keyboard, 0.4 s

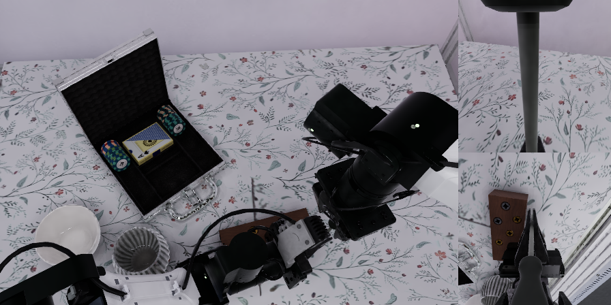R 140 596 223, -16 99 -3, 40 4 -91, 41. L 149 718 234, 90 19 38, 38 3 -92, 4. Camera 811, -2 87 50, 100 2 0

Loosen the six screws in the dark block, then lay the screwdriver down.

L> s1 x4
